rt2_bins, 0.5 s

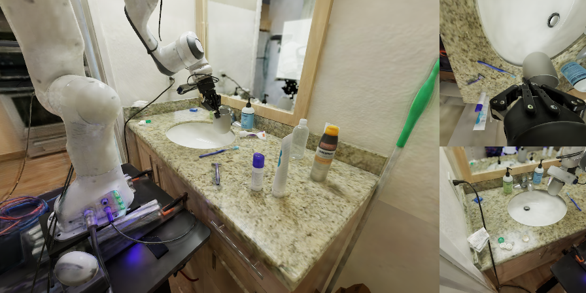R 495 -11 134, 13 -40 -91, 98 22 4, 5. Camera -101 -568 383, 66 60 -45, 68 -74 1

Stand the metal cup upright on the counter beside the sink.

0 133 80 129 128 135 98 254
